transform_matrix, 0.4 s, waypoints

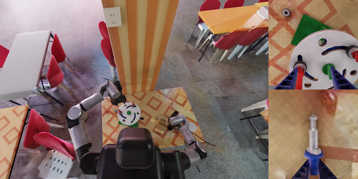R 304 -363 19, -1 -2 -100, -88 47 0, 15. L 435 103 325, 6 -10 -99, 26 -96 11, 54. Camera 37 -32 1314, 48 2 -88, 0 -100 -2
right matrix: -0.475 -0.880 -0.009 0.304 -0.880 0.475 -0.023 -0.363 0.025 -0.004 -1.000 0.019; gripper: 0.015
left matrix: 0.963 0.263 0.064 0.435 0.268 -0.959 -0.096 0.103 0.036 0.110 -0.993 0.325; gripper: 0.054

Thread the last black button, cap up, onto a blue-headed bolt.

right matrix: -0.476 -0.880 -0.007 0.304 -0.879 0.476 -0.024 -0.363 0.024 -0.005 -1.000 0.045; gripper: 0.000
left matrix: 0.972 0.219 0.088 0.452 0.229 -0.965 -0.125 0.124 0.058 0.142 -0.988 0.324; gripper: 0.055
